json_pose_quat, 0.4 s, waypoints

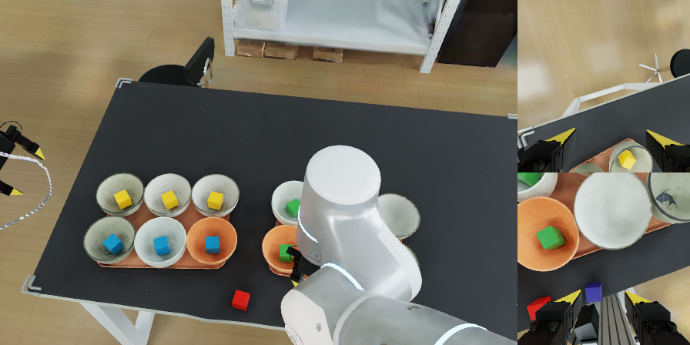R 407 -80 106, 1 2 -100, -36 -93 -2, 47. L 562 553 174, 25 -7 -97, 93 -25 26, 84. Camera 89 -15 940, 57 7 -82, 13 -99 0
{"right": {"position": [0.407, -0.080, 0.106], "rotation": [0.010, -0.983, 0.181, -0.005], "gripper": 0.047}, "left": {"position": [0.562, 0.553, 0.174], "rotation": [0.104, 0.788, 0.602, 0.079], "gripper": 0.084}}

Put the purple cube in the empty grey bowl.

{"right": {"position": [0.387, -0.051, 0.073], "rotation": [-0.004, -0.988, 0.153, -0.001], "gripper": 0.048}, "left": {"position": [0.562, 0.553, 0.173], "rotation": [0.104, 0.788, 0.602, 0.078]}}
